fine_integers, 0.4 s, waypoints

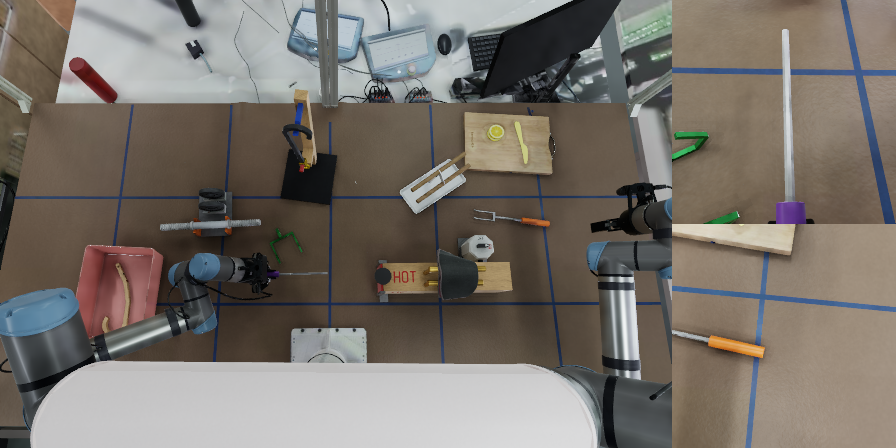R 414 -853 268, 10 -6 -99, 8 -99 7, 87. L 300 196 72, 1 -50 -86, -100 -2 0, 21. Camera 146 -32 1460, 23 0 -97, -1 -100 0
41351,-85334,26843,30702,1218,1520,8721,30015,19601,7200,19430,-19094,5283,2068

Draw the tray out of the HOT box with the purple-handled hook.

41351,-85333,26844,30702,1218,1520,8724,28000,10458,20275,19348,-19112,5234,30
